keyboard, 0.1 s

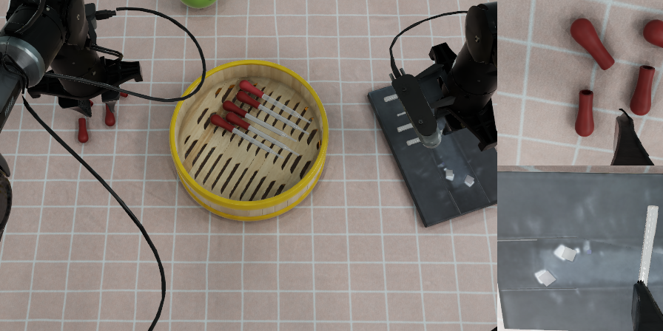R 247 795 356, 0 100 -2, -34 2 94, 18. L -227 810 394, 1 100 -1, 99 -1 16, 28. Camera 865, -2 94 35, 100 2 0

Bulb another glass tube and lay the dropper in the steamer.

R> a1 f10 L> d2 f9 s1 e1
